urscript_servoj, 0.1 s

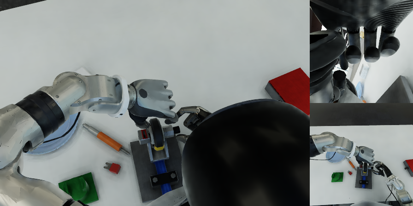R joints 16 -18 14 -13 -7 -7 15, 238 -34 94, 6 100 -7, -100 6 1, 30, tips -6 -69 136, -7 -113 134, 5 -76 88, 19 -80 85, 30 -85 75. L joints -87 58 -91 -5 16 -38 -7, 239 15 152, 0 1 -100, -6 -100 -1, 31, tips -3 75 135, -5 119 134, 7 79 84, 22 81 85, 36 82 77. Camera -32 94 714, 48 -14 -86, -27 -96 0
servoj([0.2871, -0.3164, 0.2530, -0.2304, -0.1162, -0.1138, 0.2606]) # right
rq_move(164) # right
set_thumb([-0.006, -0.069, 0.136]) # right
set_index([-0.007, -0.113, 0.134]) # right
set_middle([0.005, -0.076, 0.088]) # right
set_ring([0.019, -0.080, 0.085]) # right
set_little([0.030, -0.085, 0.075]) # right
servoj([-1.5271, 1.0044, -1.5875, -0.0868, 0.2858, -0.6619, -0.1147]) # left
rq_move(162) # left
set_thumb([-0.003, 0.075, 0.135]) # left
set_index([-0.005, 0.119, 0.134]) # left
set_middle([0.007, 0.079, 0.084]) # left
set_ring([0.022, 0.081, 0.085]) # left
set_little([0.036, 0.082, 0.077]) # left

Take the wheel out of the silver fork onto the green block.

rq_move(150) # right
servoj([-1.5099, 0.9987, -1.5899, -0.0891, 0.3038, -0.6491, -0.1034]) # left
rq_move(149) # left
